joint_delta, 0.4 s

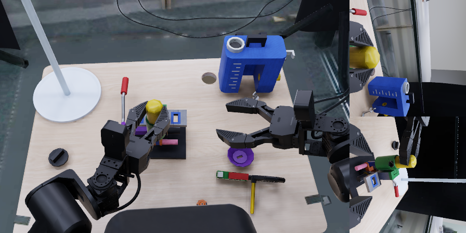R joints 3 -38 -7 -123 -27 34 56, 458 -141 186, 39 85 -34, 91 -42 0, 73. L joints -6 30 -28 -138 38 42 30, 486 23 201, 90 -36 -25, -38 -93 0, 38. Camera 19 0 906, 54 -3 -84, -5 -100 0

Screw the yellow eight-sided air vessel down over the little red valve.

R500500500500500500500501 L499504502501503498493517
